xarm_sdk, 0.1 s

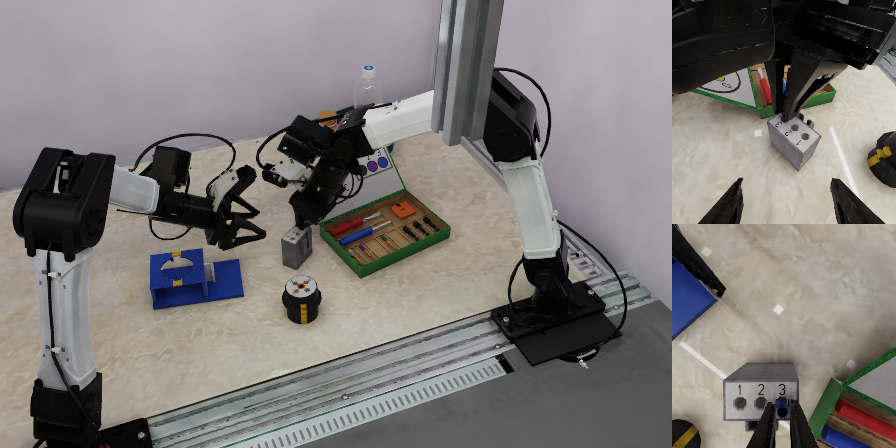R 305 -51 85, 33 26 -91, 63 -78 0, 12. L 315 38 100, -9 -89 -45, -100 9 1, 59. Camera -643 245 909, 72 -27 -64, -36 -93 -1
right.set_servo_cartesian([305.4, -50.9, 85.3, 179.9, -25.0, 39.0])
right.set_gripper_position(113)
left.set_servo_cartesian([315.3, 38.0, 99.9, 178.9, -63.2, -94.4])
left.set_gripper_position(539)

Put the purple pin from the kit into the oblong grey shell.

right.set_servo_cartesian([310.2, -45.3, 133.5, 181.3, -31.2, 38.3])
right.set_gripper_position(108)
left.set_servo_cartesian([315.3, 37.9, 99.6, 178.9, -63.4, -94.4])
left.set_gripper_position(541)
